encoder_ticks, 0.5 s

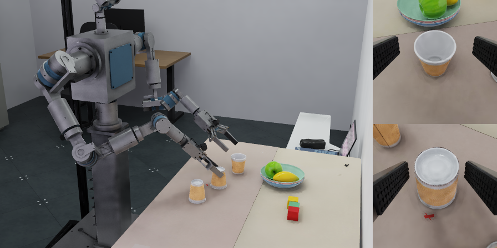R joints 132 -74 -126 -87 33 67 5, 575 -93 69, 60 37 -70, 52 -85 0, 68. L joints -99 -98 150 -100 36 74 -48, 592 67 119, 79 -17 -59, -21 -98 0, 84. Camera 1023 -1745 906, -32 88 -34, 94 34 0
3552,1204,609,1058,2429,2813,2110,68,925,938,3755,912,2457,2891,1502,84

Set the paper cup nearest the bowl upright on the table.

3562,1199,616,1046,2426,2837,2120,53,914,888,3650,787,2274,2951,1421,86
